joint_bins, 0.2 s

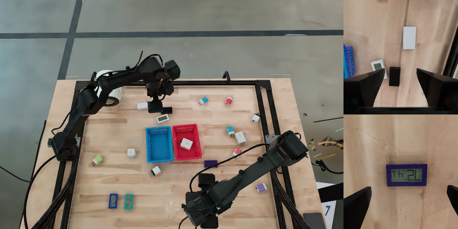R joints 32 116 85 -55 3 32, -203 -122 66, 1 10 -99, 100 -1 1, 79. L joints 31 135 123 -84 -3 23, 230 91 98, 0 10 -99, 99 13 1, 57. Camera -273 -5 1031, 42 1 -91, 0 -100 -1

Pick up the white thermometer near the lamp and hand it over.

128 128 128 128 128 128 255 135 134 137 122 127 136 175
